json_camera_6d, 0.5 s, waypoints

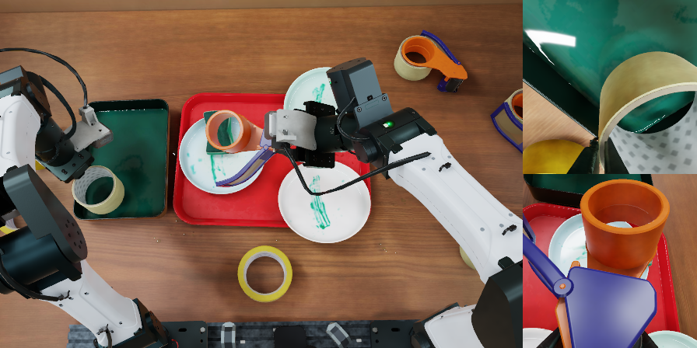R 37 -58 757, -68 3 73, 2 -100 6, 37. L -355 -2 851, 1 41 91, 78 56 -26, 5. Camera 890, -2 -33 -94
{"right": {"position": [0.037, -0.058, 0.757], "rotation": [-0.731, -0.050, -0.680, 0.016, -0.998, 0.056], "gripper": 0.037}, "left": {"position": [-0.355, -0.002, 0.851], "rotation": [0.624, -0.714, 0.318, 0.782, 0.565, -0.265], "gripper": 0.005}}

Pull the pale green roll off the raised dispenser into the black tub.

{"right": {"position": [0.037, -0.058, 0.757], "rotation": [-0.731, -0.050, -0.680, 0.016, -0.998, 0.056], "gripper": 0.000}, "left": {"position": [-0.353, 0.003, 0.870], "rotation": [0.623, -0.715, 0.317, 0.782, 0.565, -0.264], "gripper": 0.000}}
